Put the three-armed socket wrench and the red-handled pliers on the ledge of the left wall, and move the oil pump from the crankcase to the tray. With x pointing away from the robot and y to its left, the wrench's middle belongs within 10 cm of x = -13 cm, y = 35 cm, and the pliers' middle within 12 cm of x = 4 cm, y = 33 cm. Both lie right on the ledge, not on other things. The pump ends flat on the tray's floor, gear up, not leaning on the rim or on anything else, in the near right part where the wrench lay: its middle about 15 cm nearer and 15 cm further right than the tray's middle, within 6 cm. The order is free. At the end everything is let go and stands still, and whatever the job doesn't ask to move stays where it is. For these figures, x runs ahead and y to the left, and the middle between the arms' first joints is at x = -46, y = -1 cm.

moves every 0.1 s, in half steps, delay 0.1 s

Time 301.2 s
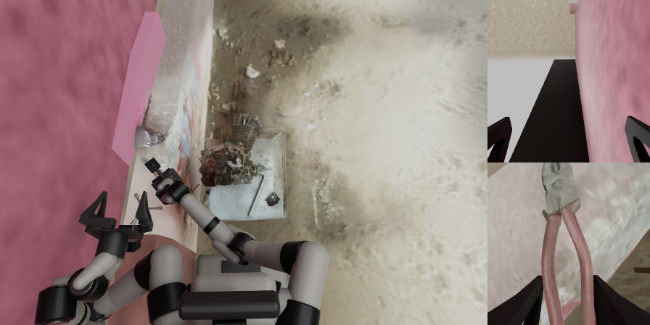C566 R411764353454573551573498568039e494729278 L428650300499510599400498499089e393713234

R490512500
R497514500
R500512500
R500508500
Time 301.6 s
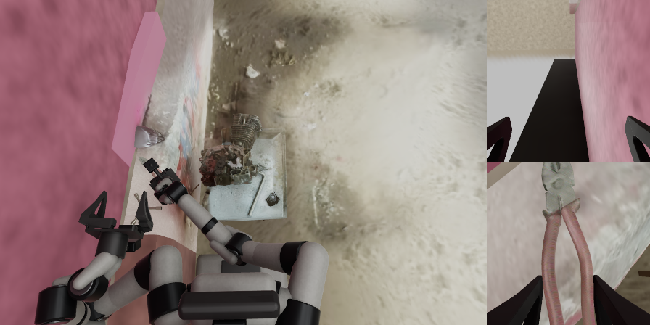C566 R408765354453571552574500568039e493729277 L428650300499510599400498499089e393713234

R501506498
R501506498
R501506498
R501508498
R501504498
R501504498
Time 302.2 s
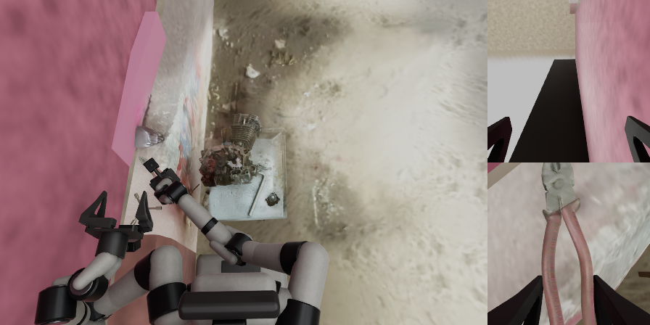C566 R408765354453571552574500568039e493729277 L428650300499510599400498499089e393713234

R501504498
R501504498
R501504498
R501504498
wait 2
R500502500498500499514
R500502500498500499514
R501502498497500500513
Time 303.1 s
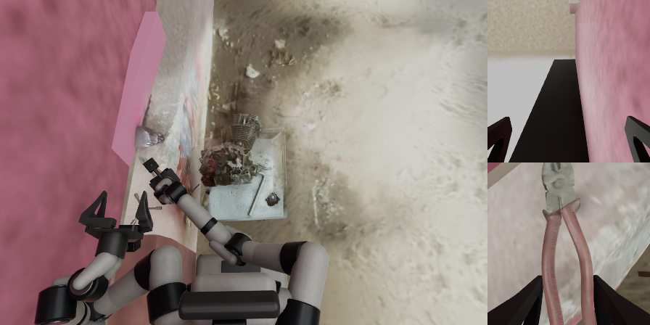C566 R408766354453571552574500567043e492729277 L428650300499510599400498499089e393713234

R500496500
hold
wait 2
R504488498
R507476495
